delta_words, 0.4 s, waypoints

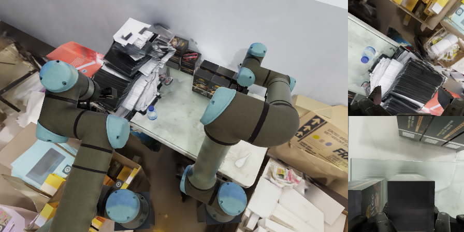R 361 908 682, 0 100 0, -47 0 -88, 60. L -284 632 457, -4 89 45, -100 -2 -7, 87. Camera 1041, 0 86 51, 100 0 0

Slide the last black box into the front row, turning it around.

R left 1 away 7 cw 1 close 1 L open 1
